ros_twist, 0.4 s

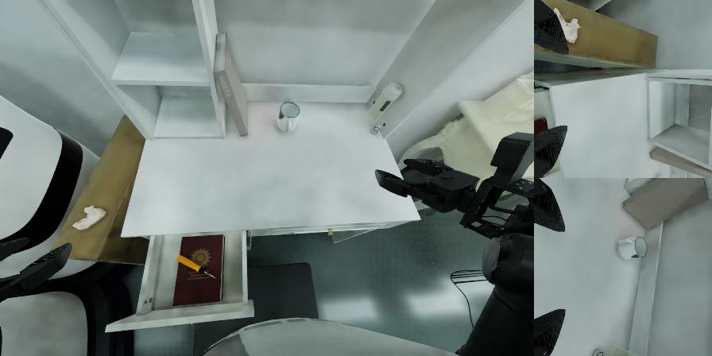R 376 -326 225, 78 24 -58, 29 -96 -1, 92. L 243 440 184, 74 -20 -64, -18 -98 10, 88. Camera 154 42 621, 44 -11 -89, -8 -99 8

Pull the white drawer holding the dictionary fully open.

right_twist: {linear: {x: 0.000, y: 0.000, z: 0.000}, angular: {x: 0.00, y: 0.00, z: 0.00}}
right_gripper: {position: 0.092}
left_twist: {linear: {x: -0.108, y: -0.078, z: -0.146}, angular: {x: -0.30, y: 0.38, z: 0.72}}
left_gripper: {position: 0.069}
